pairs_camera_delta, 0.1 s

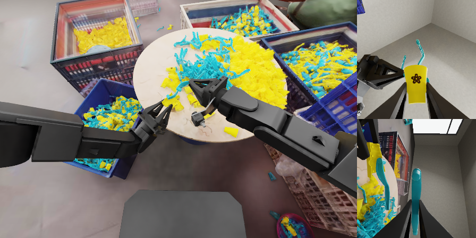R 43 -105 469, -74 -52 42, -9 -55 -83, 10. L -39 -49 536, 64 -76 -9, -70 -63 35, 28. Base. Camera 596, 0 -49 -87

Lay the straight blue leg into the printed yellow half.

R: position x=-12 y=+3 z=+6 rotation rx=+2.3 ry=-1.7 rz=-0.5 grip=-10 | L: position x=-1 y=-2 z=+0 rotation rx=+0.1 ry=+0.3 rz=-0.1 grip=-28 | base forward=+0 left=+0 turn_left=+0.0
